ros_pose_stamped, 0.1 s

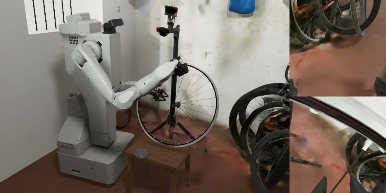R 610 188 868, 13 87 -47, 90 10 43, 26. L 451 263 620, 94 3 -33, 2 -100 -2, 89. Camera 992 -1639 1353, -34 88 -34, 93 36 0
right_pose: {position: {x: 0.6100, y: 0.1881, z: 0.8684}, orientation: {x: -0.486, y: -0.706, z: -0.462, w: 0.227}}
right_gripper: {position: 0.0257}
left_pose: {position: {x: 0.4507, y: 0.2628, z: 0.6204}, orientation: {x: -0.814, y: -0.003, z: -0.580, w: 0.016}}
left_gripper: {position: 0.0891}

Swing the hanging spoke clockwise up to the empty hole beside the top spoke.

right_pose: {position: {x: 0.6180, y: 0.1891, z: 0.8718}, orientation: {x: -0.492, y: -0.703, z: -0.459, w: 0.231}}
right_gripper: {position: 0.0268}
left_pose: {position: {x: 0.4512, y: 0.2607, z: 0.6226}, orientation: {x: -0.814, y: -0.003, z: -0.580, w: 0.016}}
